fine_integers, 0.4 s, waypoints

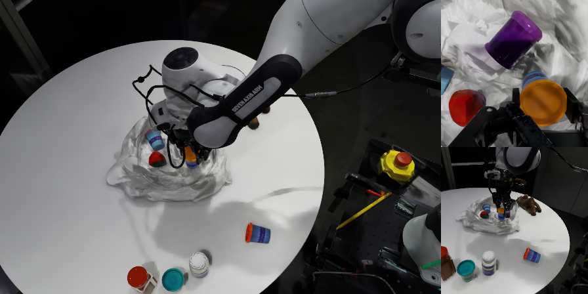R 625 86 72, -1 3 -100, -100 1 1, 50. Camera 304 468 866, 28 -47 -84, -86 -51 0
62469,8616,7178,-22031,22155,424,5003

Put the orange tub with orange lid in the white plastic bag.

63178,8236,4951,-22293,22175,30,1006
